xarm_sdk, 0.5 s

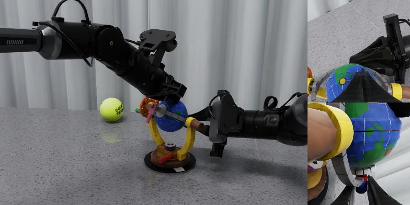R 470 -67 81, 47 85 -21, 54 -9 84, 13. L 421 -29 156, 63 -49 -60, -61 -79 0, 0. Camera -311 -83 391, 94 12 -32, 13 -99 0
right.set_servo_cartesian([469.8, -67.0, 81.1, 104.2, -30.1, 143.8])
right.set_gripper_position(110)
left.set_servo_cartesian([421.5, -29.1, 156.1, -179.6, -53.1, -38.1])
left.set_gripper_position(0)

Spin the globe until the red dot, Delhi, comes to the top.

right.set_servo_cartesian([469.8, -66.9, 83.3, 104.0, -30.0, 144.0])
right.set_gripper_position(78)
left.set_servo_cartesian([418.3, -29.3, 154.9, -179.5, -52.7, -38.2])
